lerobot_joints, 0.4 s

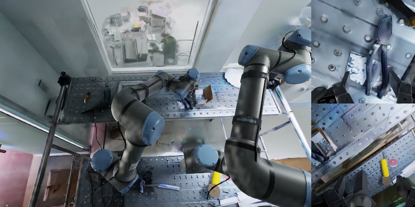R joints -111 -76 -91 -103 90 13, 307 -537 852, 0 0 -100, -57 -82 0, 81. L joints -129 -122 -89 -59 91 -65, 430 -241 516, 2 1 -100, 41 -91 0, 66. Camera -117 -4 1531, 46 -2 -89, -4 -100 0
{"right_j1.pos": -110.9, "right_j2.pos": -76.1, "right_j3.pos": -91.3, "right_j4.pos": -102.7, "right_j5.pos": 90.4, "right_j6.pos": 13.3, "right_grip.pos": 93, "left_j1.pos": -129.5, "left_j2.pos": -121.9, "left_j3.pos": -89.2, "left_j4.pos": -58.5, "left_j5.pos": 91.2, "left_j6.pos": -64.5, "left_grip.pos": 75}

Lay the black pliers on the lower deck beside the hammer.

{"right_j1.pos": -110.9, "right_j2.pos": -76.1, "right_j3.pos": -91.3, "right_j4.pos": -102.7, "right_j5.pos": 90.4, "right_j6.pos": 13.3, "right_grip.pos": 93, "left_j1.pos": -129.4, "left_j2.pos": -123.7, "left_j3.pos": -87.8, "left_j4.pos": -58.4, "left_j5.pos": 91.0, "left_j6.pos": -65.8, "left_grip.pos": 75}
